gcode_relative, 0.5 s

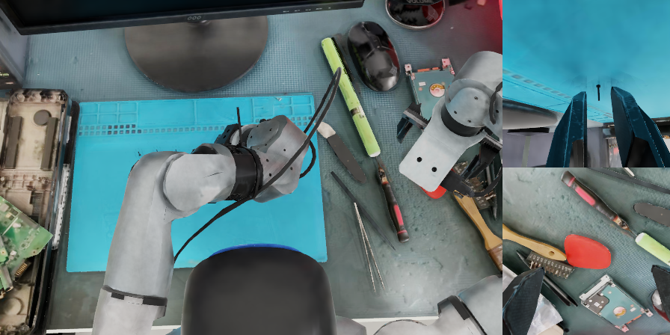R 263 -228 124, -8 5 -100, 64 76 -1, 81. L 323 56 18, 28 51 -81, -86 50 2, 15. Camera -2 15 851, 33 -1 -94, -3 -100 0

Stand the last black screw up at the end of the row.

T1 G91 G1 X0.0 Y0.0 Z0.0 A0.0 B0.0 C0.0 S81.8
T2 G91 G1 X0.4 Y-0.1 Z17.2 A0.0 B0.1 C0.1 S17.3
